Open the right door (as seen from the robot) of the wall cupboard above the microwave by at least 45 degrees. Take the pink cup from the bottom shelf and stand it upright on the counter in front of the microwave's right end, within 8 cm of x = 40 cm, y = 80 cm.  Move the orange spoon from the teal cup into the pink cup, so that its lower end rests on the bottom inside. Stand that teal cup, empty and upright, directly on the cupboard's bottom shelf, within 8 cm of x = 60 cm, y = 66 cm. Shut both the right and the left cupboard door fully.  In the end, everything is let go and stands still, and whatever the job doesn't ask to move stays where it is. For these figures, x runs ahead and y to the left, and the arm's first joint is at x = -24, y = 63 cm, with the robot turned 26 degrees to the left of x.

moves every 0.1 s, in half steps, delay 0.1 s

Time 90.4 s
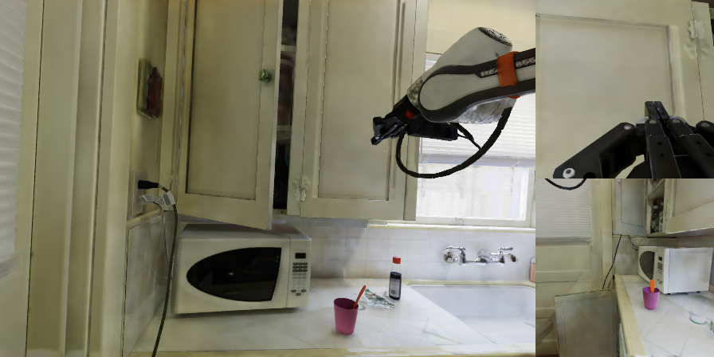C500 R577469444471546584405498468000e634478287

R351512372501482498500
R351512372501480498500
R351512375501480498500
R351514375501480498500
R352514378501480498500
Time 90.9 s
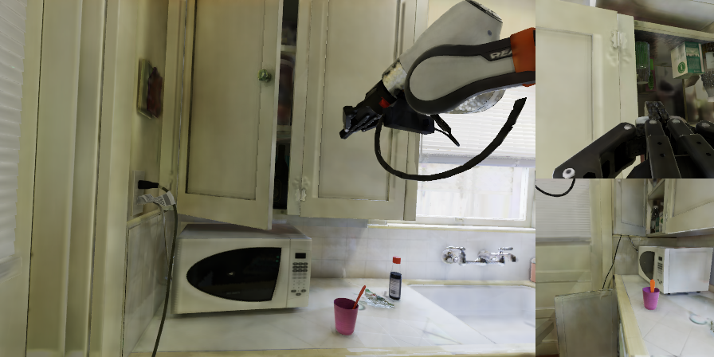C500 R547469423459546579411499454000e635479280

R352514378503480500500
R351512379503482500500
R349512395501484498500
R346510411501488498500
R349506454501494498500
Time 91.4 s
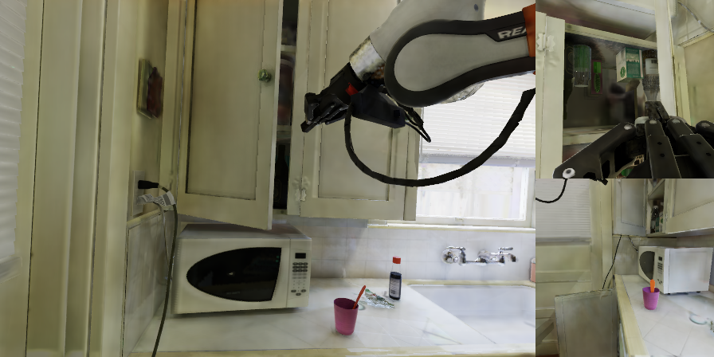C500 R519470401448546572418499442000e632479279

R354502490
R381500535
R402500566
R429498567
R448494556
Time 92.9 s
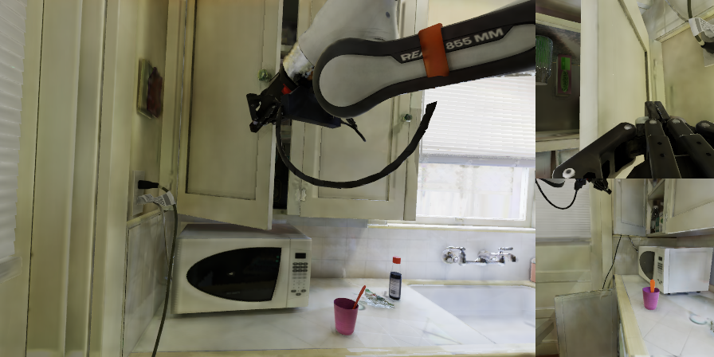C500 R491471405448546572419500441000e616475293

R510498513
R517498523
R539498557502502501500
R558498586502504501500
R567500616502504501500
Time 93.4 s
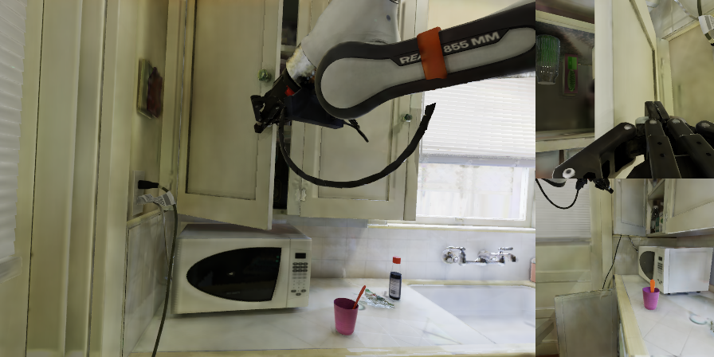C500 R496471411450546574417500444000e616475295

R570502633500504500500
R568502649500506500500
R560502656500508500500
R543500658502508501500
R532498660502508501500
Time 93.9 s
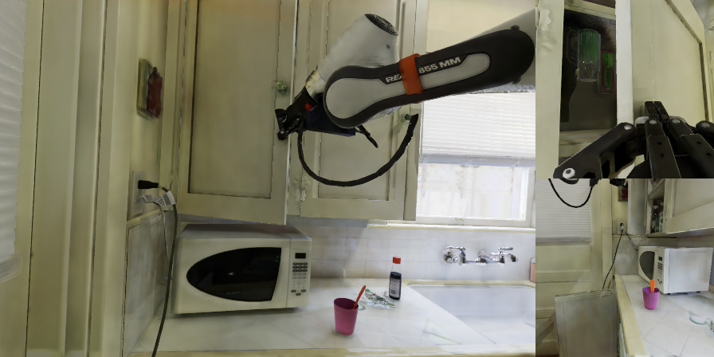C500 R511472436457546577413500451000e614476304

R519498660502506501500
R511496661502506501500
R502496650503506500500
R496496638501506498500
R491496608
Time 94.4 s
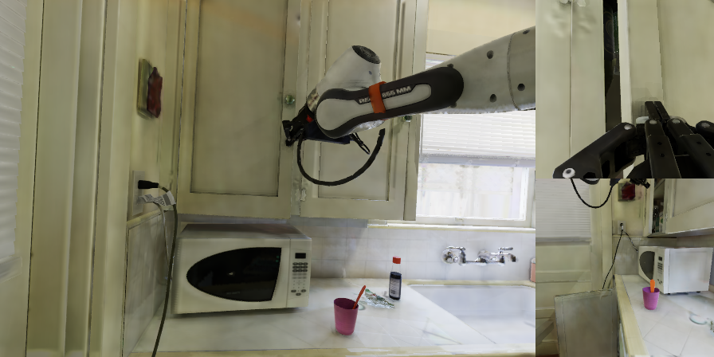C500 R516472461461546580410498457000e608478320

R486494582501502498500
R485492556
R483494540
R485496524
R486498512501496496500
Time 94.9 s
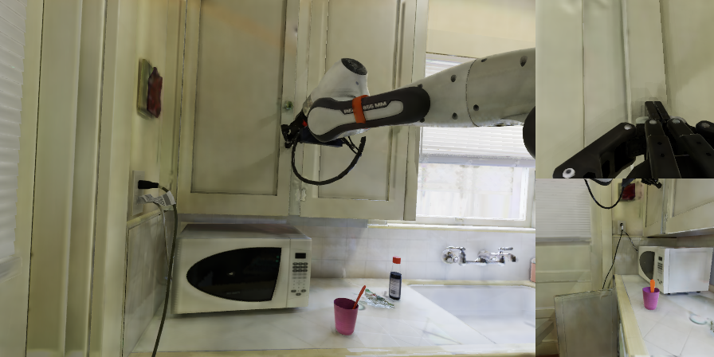C500 R516471474463545581409497460000e604483332

R486500505502496494500
R487502500500496493500
R487502500499496494500
R486504499501496496500
R486504499
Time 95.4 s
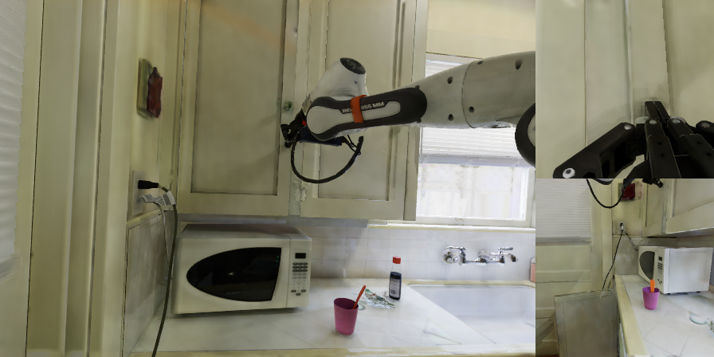C500 R516471475463546581409498460000e603483333

R489504502
R494504501
hold
hold
hold
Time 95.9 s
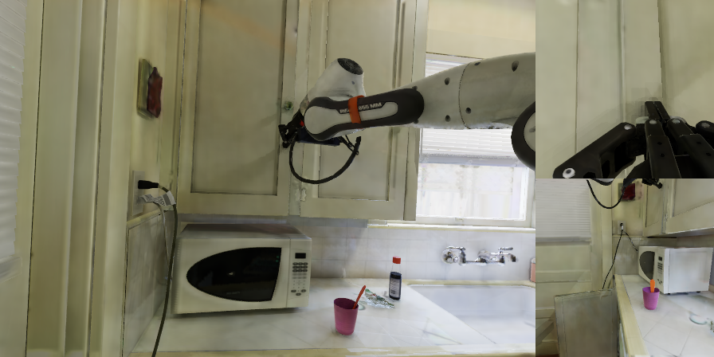C500 R514471475463546581409500458000e602484334

R506500492500500500514
R509500482500500500507
R523500453498502499528
R543502427497504500519
R563504394494510498540
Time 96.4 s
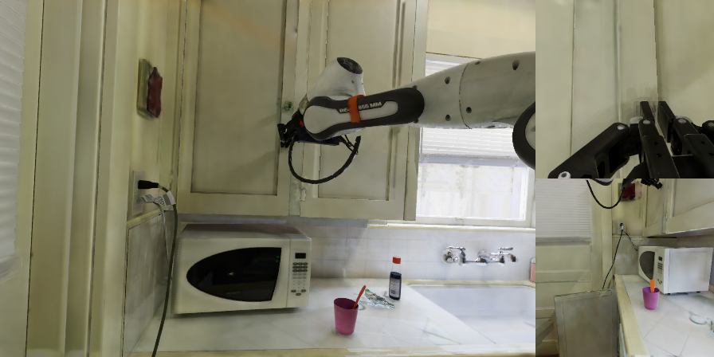C500 R514471474463546581409500458013e603483332

R575506368490516497540
R579510366487518498540
R579516372485518496540
R566522397488516496540
R552526421490514497533
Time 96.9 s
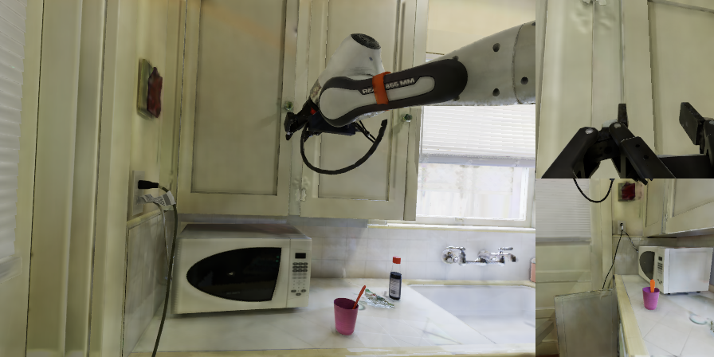C500 R522468457468550580407500463055e609477318

R537528448494510498525
R524528465496508499516
R518524476497506500508
R516520479
R514516481
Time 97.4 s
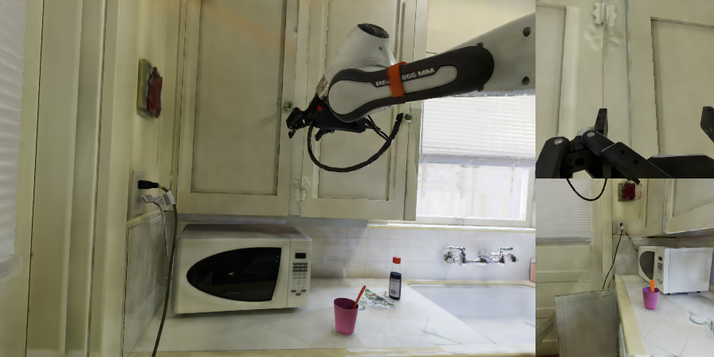C500 R526470452472553580406500466084e612476311

R514514481
R513512482
R511510486
R506508492
R504504498
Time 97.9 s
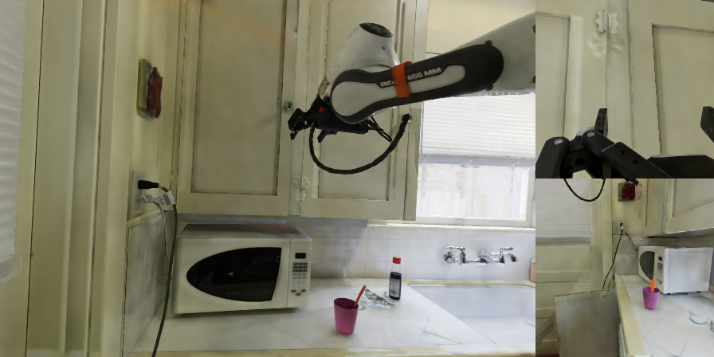C500 R528471449473553580405500468084e613476309

R499502504
R498498506
R497496508
R497496508
R495496506
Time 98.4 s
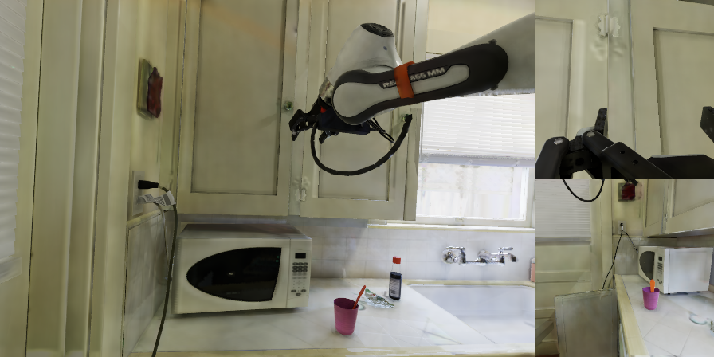C500 R528472448473553580405500469084e614475307

R495498506
R495500504
R495500504
R495500504
R496498502
R496498502
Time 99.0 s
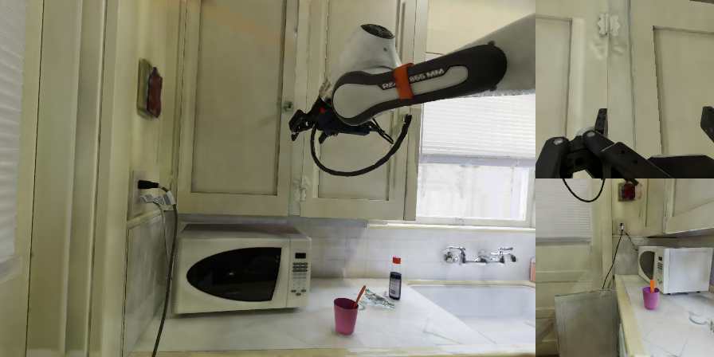C500 R528472449473553580405499469084e614475308

R497496500
R497496500
R499496502
hold
hold
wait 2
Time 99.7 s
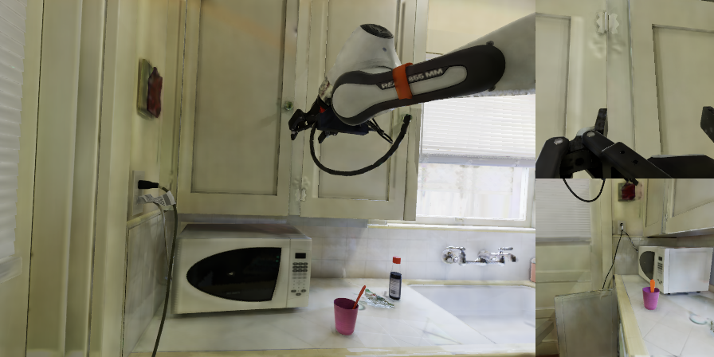C500 R528471449473553580405499468084e613475308

hold
hold
hold
hold
hold
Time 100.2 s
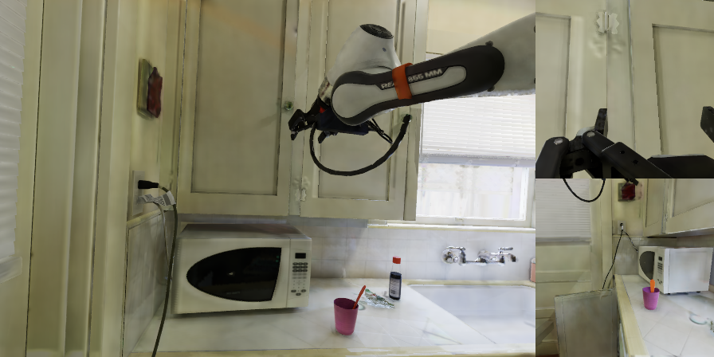C500 R528471449473553580405499468084e613476308

done
